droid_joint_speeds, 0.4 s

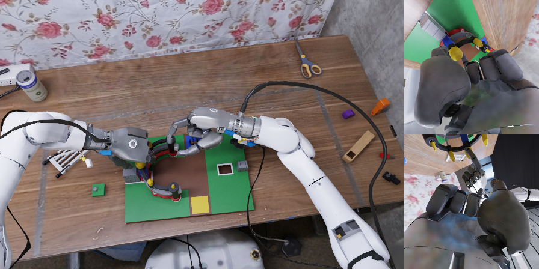R joints -39 -27 -21 -89 -3 41 36, 468 44 279, -27 77 -57, -82 -50 -27, 28, tips -67 -146 225, -64 -183 227, -24 -140 128, -9 -151 127, 10 -155 115. L joints -9 53 69 -80 92 -69 41, 499 162 147, 25 5 -97, 16 -99 -1, 41, tips -70 148 209, -69 198 210, -31 151 116, -11 156 108, 6 158 101. Camera 112 38 1037, 45 -8 -89, -17 -98 0

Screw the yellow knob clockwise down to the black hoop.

[0.00, 0.00, 0.00, 0.00, 0.00, 0.00, 0.00, 0.68, 0.000, 0.000, 0.000, 0.000, 0.000, 0.000, 0.000, 0.000, 0.000, 0.000, 0.000, 0.000, 0.000, 0.000, 0.000, 0.60, 0.57, -0.36, -0.82, -1.67, 0.87, -1.84, 0.55, 0.000, 0.000, 0.000, 0.000, 0.000, 0.000, 0.000, 0.000, 0.000, 0.000, 0.000, 0.000, 0.000, 0.000, 0.000]
